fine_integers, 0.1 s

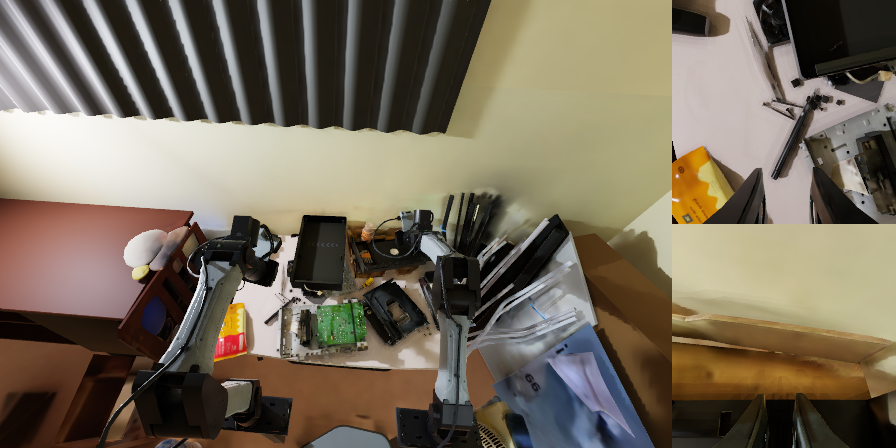R 622 -197 30, 65 23 -73, 31 -95 -3, 15. L 291 238 206, 40 -10 -91, -21 -98 1, 24. Camera -103 31 853, 68 3 -73, 7 -100 2
62197,-19693,3039,-27657,-4209,-10915,1520,29140,23816,20590,30034,-3181,6413,2419

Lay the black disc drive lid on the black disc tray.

62544,-19559,4584,-27457,-4141,-11359,1304,29133,23792,20618,30022,-3184,6415,2390
